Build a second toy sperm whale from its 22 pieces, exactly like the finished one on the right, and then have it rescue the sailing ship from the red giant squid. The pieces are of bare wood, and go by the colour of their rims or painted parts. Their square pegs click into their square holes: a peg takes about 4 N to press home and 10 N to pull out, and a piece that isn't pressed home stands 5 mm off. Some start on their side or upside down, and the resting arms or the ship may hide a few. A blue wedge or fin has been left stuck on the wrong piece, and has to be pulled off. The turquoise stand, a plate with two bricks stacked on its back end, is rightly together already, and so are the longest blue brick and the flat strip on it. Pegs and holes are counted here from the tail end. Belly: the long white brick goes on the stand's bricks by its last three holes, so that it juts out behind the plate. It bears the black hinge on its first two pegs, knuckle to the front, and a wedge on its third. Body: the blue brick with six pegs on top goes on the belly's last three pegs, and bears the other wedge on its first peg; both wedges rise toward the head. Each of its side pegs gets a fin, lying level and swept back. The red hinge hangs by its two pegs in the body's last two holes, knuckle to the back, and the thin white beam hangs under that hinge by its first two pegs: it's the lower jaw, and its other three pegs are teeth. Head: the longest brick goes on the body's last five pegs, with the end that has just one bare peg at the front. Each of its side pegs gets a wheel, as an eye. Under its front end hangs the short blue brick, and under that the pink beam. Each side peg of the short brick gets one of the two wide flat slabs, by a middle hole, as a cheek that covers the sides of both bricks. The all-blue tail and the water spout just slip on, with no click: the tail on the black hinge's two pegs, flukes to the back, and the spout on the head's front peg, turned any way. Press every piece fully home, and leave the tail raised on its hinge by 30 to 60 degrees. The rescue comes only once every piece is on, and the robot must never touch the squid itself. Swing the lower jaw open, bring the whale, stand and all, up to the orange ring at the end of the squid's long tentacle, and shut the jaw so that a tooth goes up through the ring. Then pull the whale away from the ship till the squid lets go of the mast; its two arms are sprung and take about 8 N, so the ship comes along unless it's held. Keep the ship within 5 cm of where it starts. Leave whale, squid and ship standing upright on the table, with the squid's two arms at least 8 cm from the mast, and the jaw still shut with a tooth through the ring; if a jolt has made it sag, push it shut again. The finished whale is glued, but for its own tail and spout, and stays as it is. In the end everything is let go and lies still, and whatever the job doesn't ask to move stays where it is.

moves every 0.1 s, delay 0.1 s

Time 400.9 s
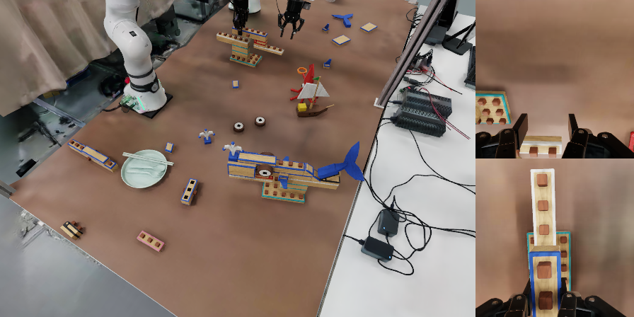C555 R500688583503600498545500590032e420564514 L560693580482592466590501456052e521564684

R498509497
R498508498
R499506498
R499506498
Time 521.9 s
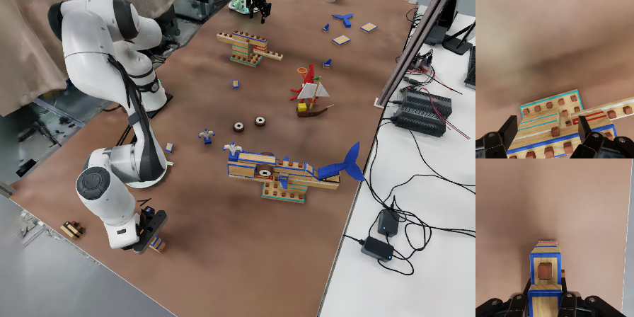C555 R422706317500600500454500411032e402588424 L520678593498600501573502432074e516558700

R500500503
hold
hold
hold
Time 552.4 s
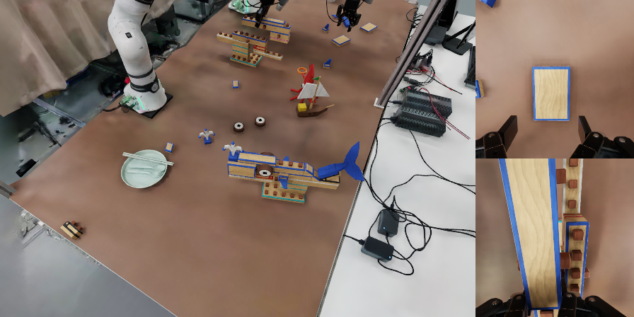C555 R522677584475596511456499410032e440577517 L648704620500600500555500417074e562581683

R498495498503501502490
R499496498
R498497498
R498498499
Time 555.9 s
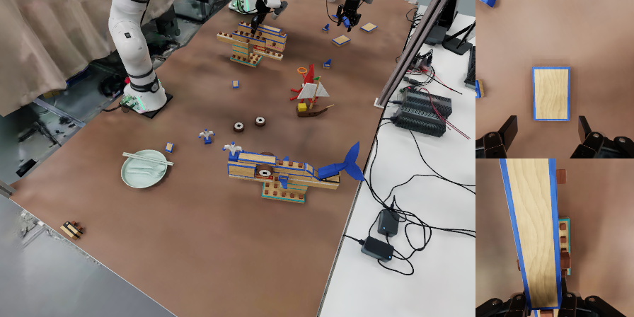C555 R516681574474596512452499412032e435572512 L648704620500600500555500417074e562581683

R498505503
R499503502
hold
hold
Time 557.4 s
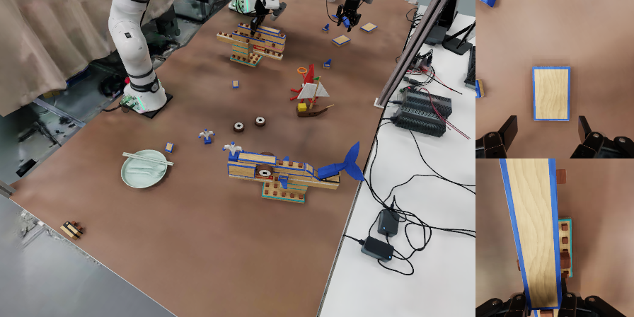C555 R516684575475596512453499412032e435572513 L648704620500600500555500417074e562581683

R503503501
R504502501
R504501501
R504499501
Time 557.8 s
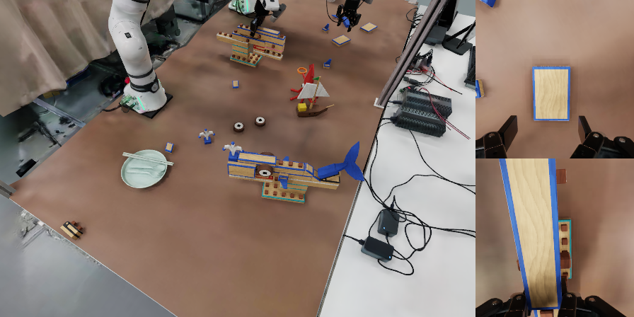C555 R516685575474596512453498412032e436573513 L648704620500600500555500417074e562581683

R504498500
R503498499
R503498499
R503499499
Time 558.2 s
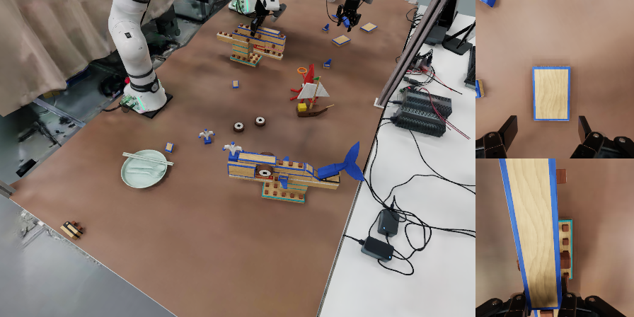C555 R516685576474596512453498412032e436573514 L648704620500600500555500417074e562581683

R502499498
R502499498
R501499498
hold
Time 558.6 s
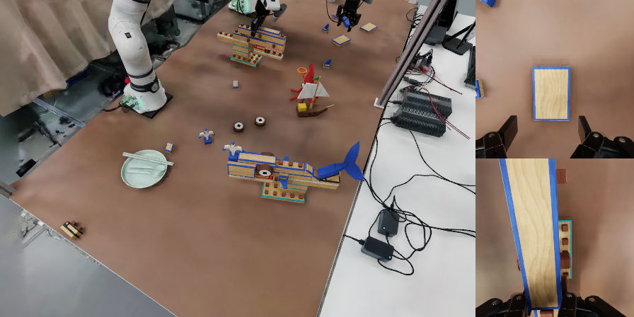C555 R516685575474596512453498412032e436573514 L648704620500600500555500417074e562581683

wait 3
R500503500
R500506500
R498510499
R497513498499500501490
R496515497
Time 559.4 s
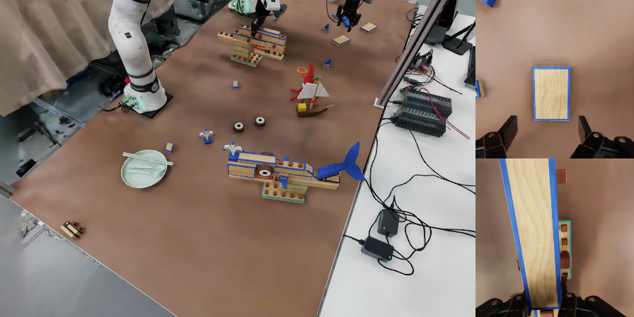C555 R517685575474596512453498412032e437574514 L648704620500600500555500417074e562581683

R495518497498500502490
R494521496498500502490
R493525495498500503490
R491528494497500503490
R490531493497500504490
R489534492497500504490
R488536492496500504490
R488538492496500504490
R487540491496500505490
R486543490496500505490
R486544490496500505490
R486544490496500505490
R486544490496500505490
R486544490496500505490
R486544490496500505490
R486544490496500505490
R486544490496500505490
R486544490496500505490
R486544490496500505490
R485547489496500506490
R484549488495500506490
R483552488495500507490
R482554487495500507490
R482554487495500507490
R482554487495500507490
R482553487495500507490
R482553487495500507490
R482553487495500507490
R482553487495500507490
R482553487495500507490
R482553487495500507490
R481556486494500506490
R480558485494500506490
R479561485494500506490
R478563484495500505490
R477564484493500507490
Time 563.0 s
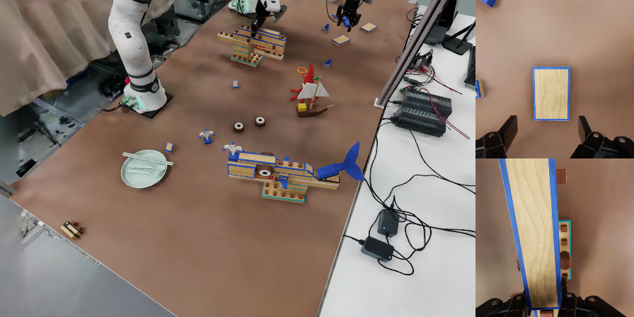C555 R517687575474596511453498412033e437574514 L648704620500600500555500417074e562581683

R477562484492500508490
R500500500500500500490
hold
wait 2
R499500500500500500514 L504514502500500500513
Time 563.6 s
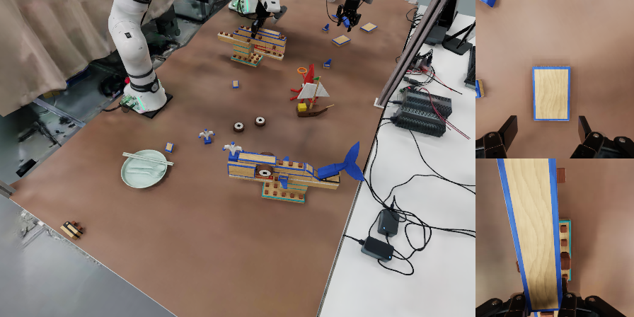C555 R517687575474596511453497412032e437575514 L648704620500600500555500417074e562582683

R499500500500500500510 L508528504500500500513
R499500500500500500510 L511538505500501500513
R499500500500500500505 L511535503
R497502499 L511534499
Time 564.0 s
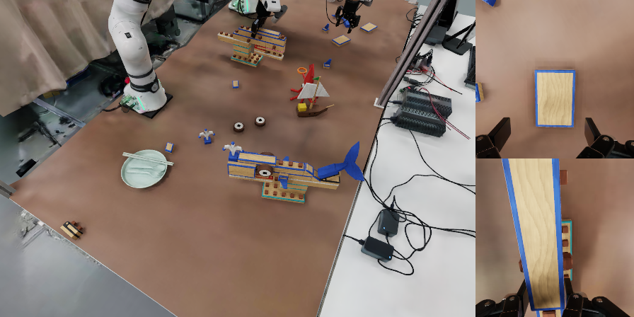C555 R518686576474596512453498412042e437575514 L648712623498600501556502417087e564584682

R496503498 L509530495
R496503498 L508522494
R496501498498500497500 L507520494
R495500498497499494500 L507519494
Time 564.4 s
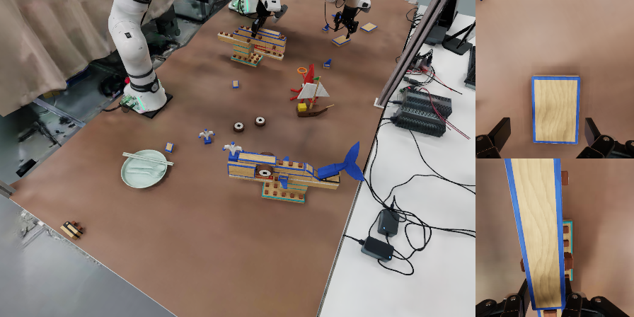C555 R518686576475596511453498412042e437574515 L649717623498600502556502417087e566587680

R495499499496499492500 L507518495
R492496500496500493500 L507516495
R491492499496500491500 L507515495
R491490499495500488500 L507515495
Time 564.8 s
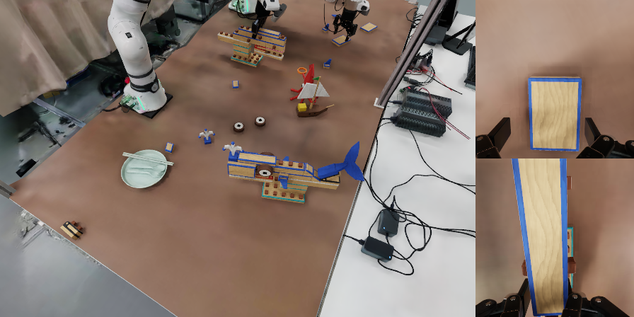C555 R518688576481598507454497411042e435573515 L649720623498600502556502417087e567589680

R490489500496500488500 L507513495
R489488500495499487500 L507512496
R489486500495499485500 L507511496
R489488499496500489500 L507509496
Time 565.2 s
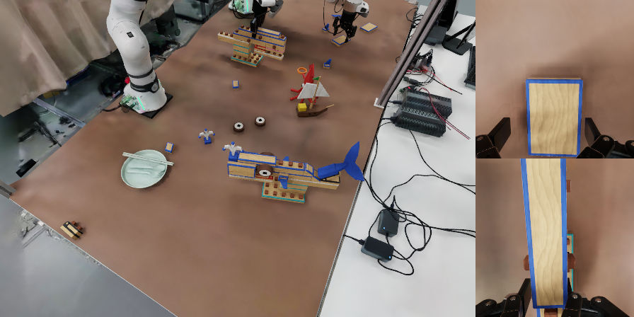C555 R518687576495600500456498410042e430570515 L649723623498600502556502417087e568590679

R489489500499500493500 L507508495
R490491498500501496500 L507507495
R494492498 L507506495
R495494497 L507506495
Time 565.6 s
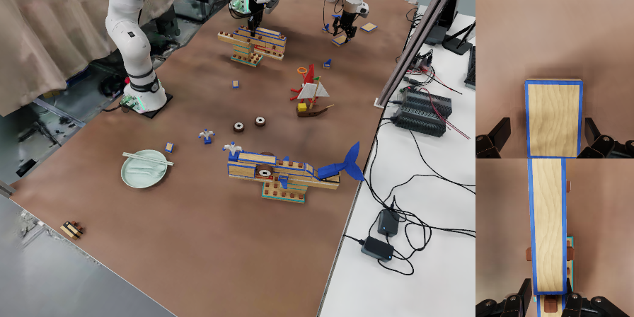C555 R517686576499600500456499410042e428568515 L649723623499600502556502417087e568591679

R495494497 L506506496
R495495497 L505506496
R495496497 L503505497
R496498498 L501502498
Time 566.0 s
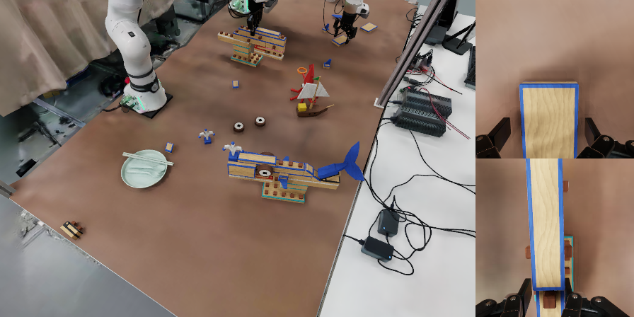C555 R516684576500600500455500411042e426567514 L650724622500600501555501416087e569592679

R498500498
R500501499 L499498499
R502502500 L499498499
R502501501 L498498500
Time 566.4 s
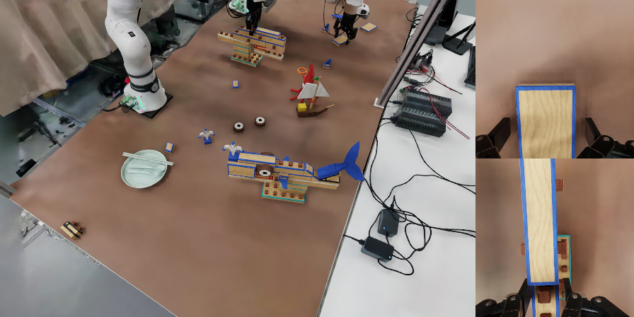C555 R515684575500600500455500411042e425566514 L651725622500600500555500416087e569592678

R502501502 L498499500
R502501502 L498499501
R502501502 L499499501
R502501502 L499499501
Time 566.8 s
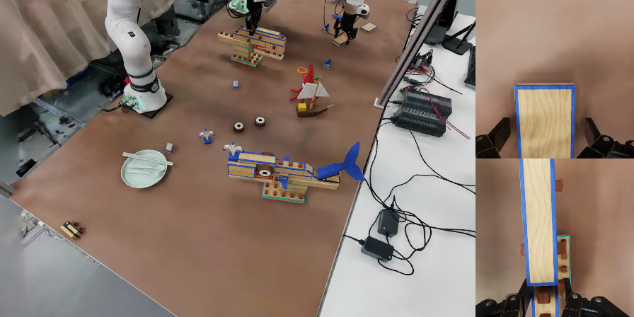C555 R515684576500600500455500411042e425567514 L651725622500600500555500416087e569592678

R502501502 L499499501
R502501502 L499499501
R502501502 L499499501
R502501502 L499499501
R502501501 L499499501
R502501501 L499499501
R502501501 L499499501
R502501501 L499499501
R502501501 L499499501
L499499501
L499499501
L499499501
L499499501
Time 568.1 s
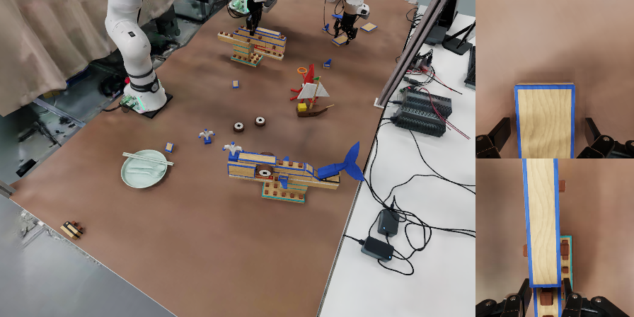C555 R516684576500600500455500411042e426567514 L651725622500600500555500416087e569592678

L499499501
L499499501
L499499501500500500460
L498500501500500500460
L498500501500500500460
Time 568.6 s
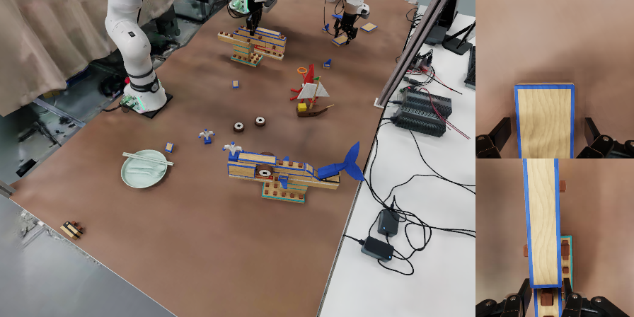C555 R516684576500600500455500411042e426567514 L651724621500600500555500416071e569592678

L498500502500500500460
L499501501500500500460
L499500501500500500460
L499500501500500500460
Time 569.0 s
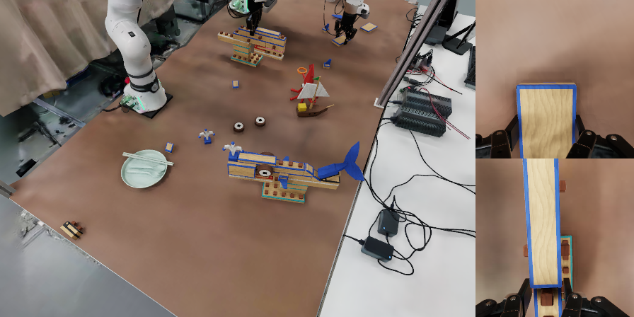C555 R516684576500600500455500411042e426567514 L651724622500600500555500416064e569592678

L500500500
L500500500
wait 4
L499478499500499501490
L497455499500498502490
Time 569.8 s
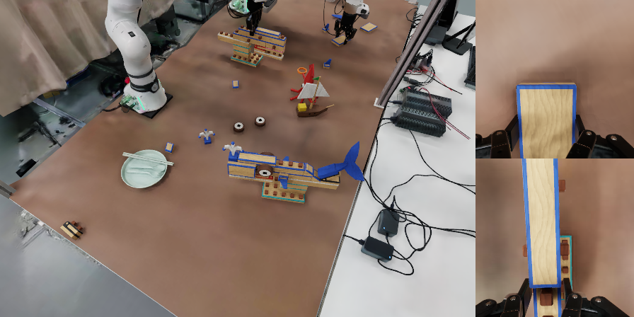C555 R516684576500600500455500411042e426567514 L650724622500600500555500416064e568590679

L486441495500493507490
L476435491500489512490
L468441488500485516490
L466450484500482518490
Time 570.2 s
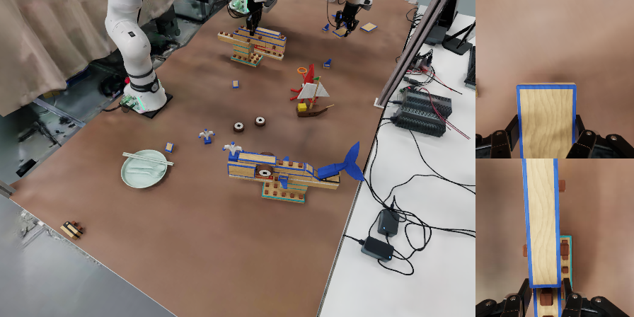C555 R516684576500600500455500411042e426567514 L642704620487599498562507422064e564584682

L467458482500481519490
L469463481501481519490
L471464482501481519490
L471463482501480519490
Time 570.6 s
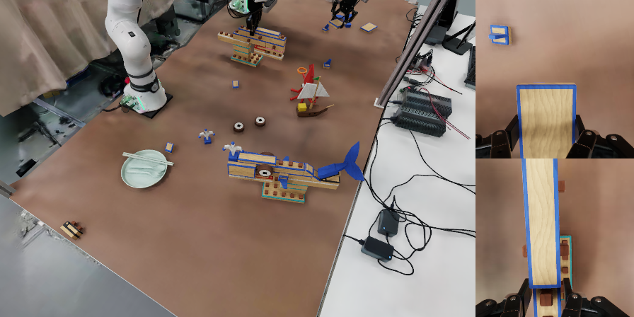C555 R516684576500600500455500411042e426567514 L630692615467594493571520433064e562580685

L471467482501480519490
L471471483501480519490
L471481483501480519490
L470489483502480520490
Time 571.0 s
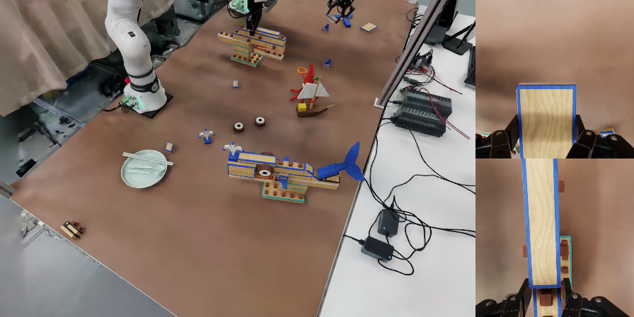C555 R516684576500600500455500411042e426567514 L620684611453587485577532444064e563580686

L470496484502481520490
L468500484502481520490
L468504485502481520490
L467505486503481521490
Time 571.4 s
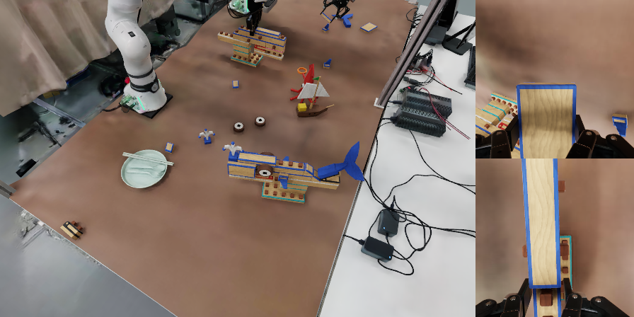C555 R516684576500600500455500411042e426567514 L610682605440576475577547457064e563580687

L466504486503481521490
L466503486503481521490
L466502486503481521490
L466501487503481521490
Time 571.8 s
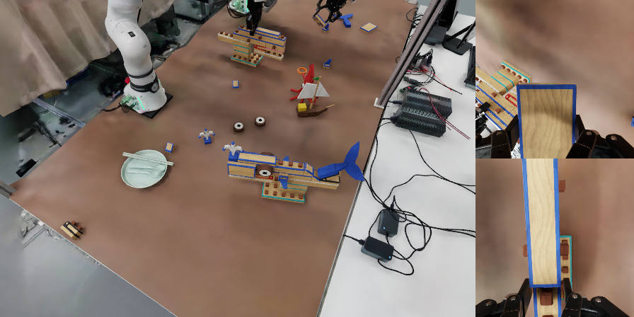C555 R516684576500600500455500411042e426567514 L598683600430560461571564471064e564580688

L465500488503481521490
L465500489503481521490
L465499489503481520490
L466500489504481520490
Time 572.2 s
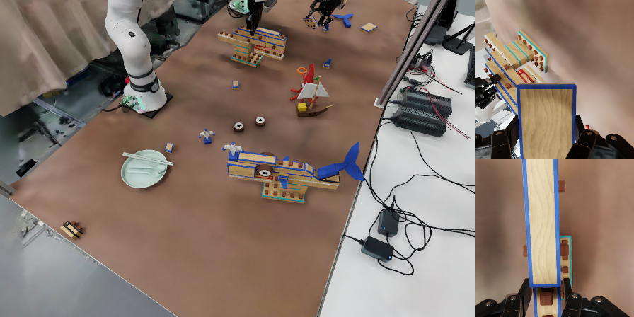C555 R516684576500600500455500411042e426567514 L588682595426544449560577480064e564579689

L466500488504481520490
L466500488505481520490
L465500488505481520490
L465500489505481520490
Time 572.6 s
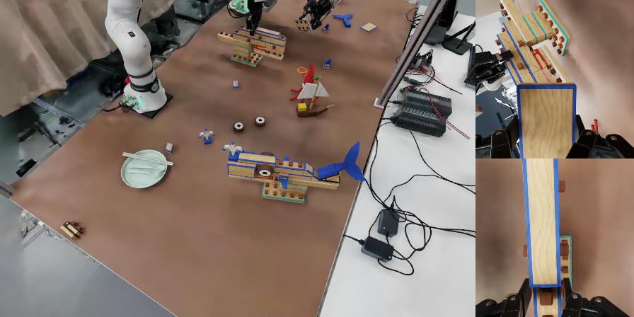C555 R516684576500600500455500411042e426567514 L576682590430527434544589489064e562577690

L465500489504482520490
L465500490504482521490
L466502490504483521490
L466505490504483521490
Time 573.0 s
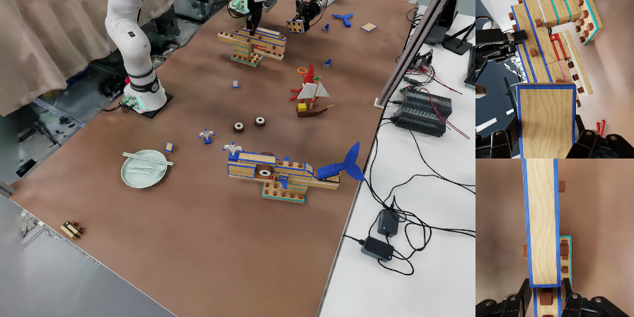C555 R516684576500600500455500411042e426567514 L566681586437514423528596495064e560576690

L466512489504483520490
L467516490503484519490
L475515493503489514490
L481514490502493510490
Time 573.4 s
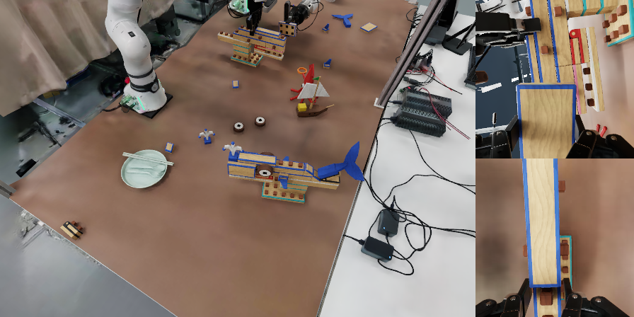C555 R516684576500600500455500411042e426567514 L556684582450504414509600499064e560576689

L487512486502496507490
L490510482501497505490
L489510482501498504490
L490510483501498503490
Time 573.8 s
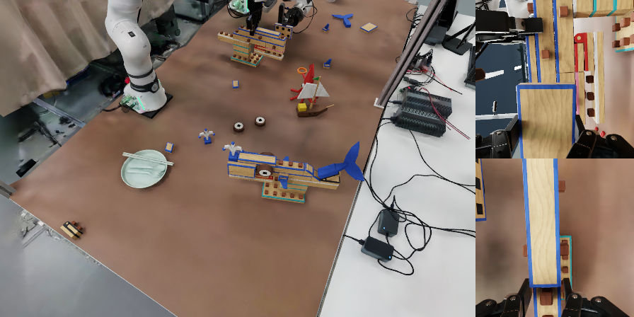C555 R516684576500600500455500411042e426567514 L553685579454501411504600499064e560577687

L490511484502499503490
L491511485502500503490
L491510485502500503490
L492510485501500503490
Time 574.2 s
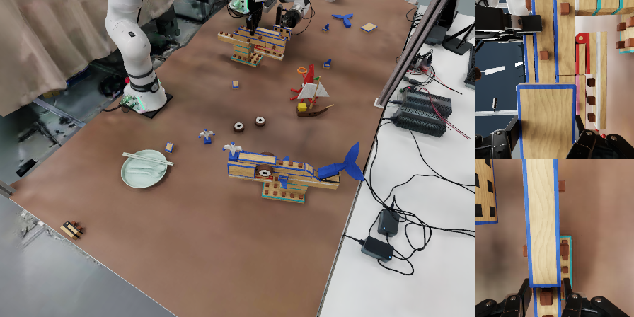C555 R516684576500600500455500411042e426567514 L551685577455500411502600499064e560578686

L493509485
L495509487
L497508489
L498508489
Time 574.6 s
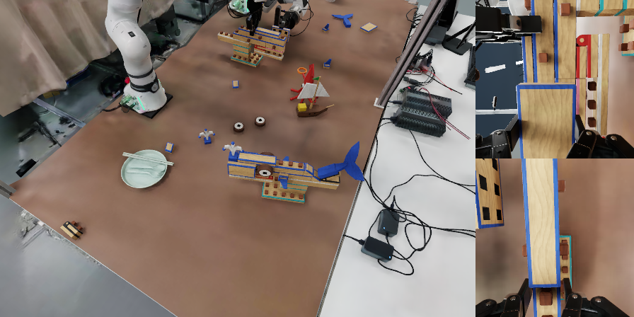C555 R516684576500600500455500411042e426567514 L549686576456500410501600499064e560578685

L499507489
L499507490
L499505492
L500503496
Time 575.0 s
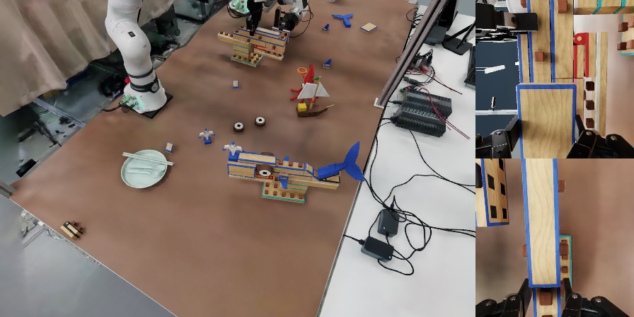C555 R516684576500600500455500411042e426567514 L549688574455500411501600499064e561580684

hold
hold
L500498502
L500498502
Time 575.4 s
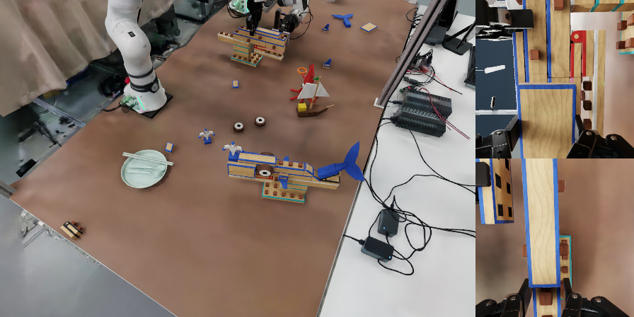C555 R516684576500600500455500411042e426567514 L549688573455500411500600500064e562581684

L500498502
L500498502
L500498502
L500498502
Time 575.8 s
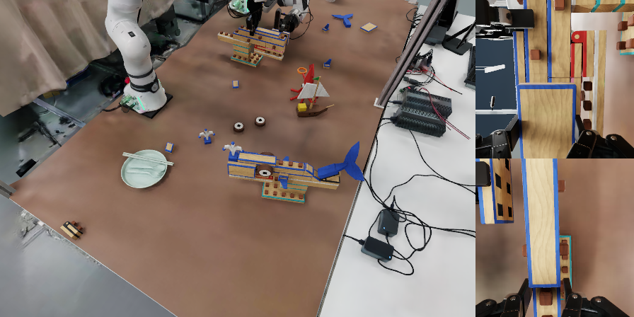C555 R516684576500600500455500411042e426567514 L549688573455500411500600500064e562581684

L500498502
L500498502
L500498502
L500498502
L500498502
L500498502
L499499502
L499500503
L499501503
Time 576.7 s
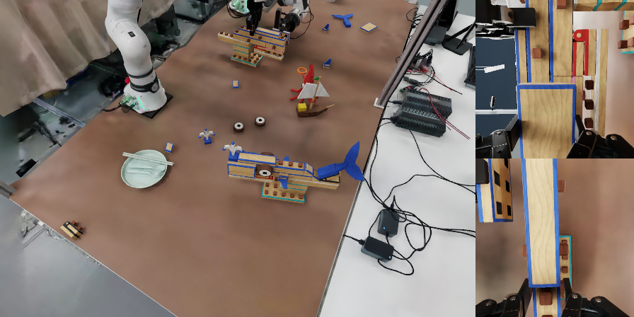C555 R516684576500600500455500411042e426567514 L550688573455500411500600500064e562580684

L499501502
hold
hold
hold
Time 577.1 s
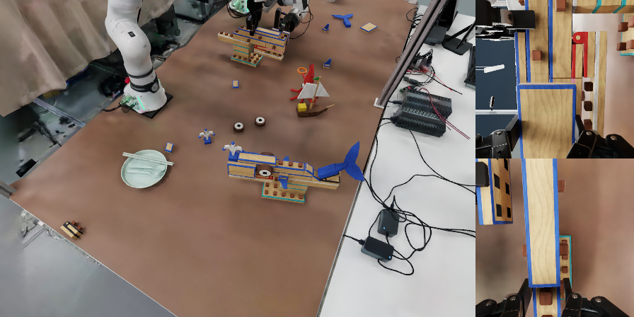C555 R516684576500600500455500411042e426567514 L549688574455500411500600500064e561580684

hold
L498500496
L496500492500499500490
L494500489
L493500486
L494500487
L495501487
L496501486
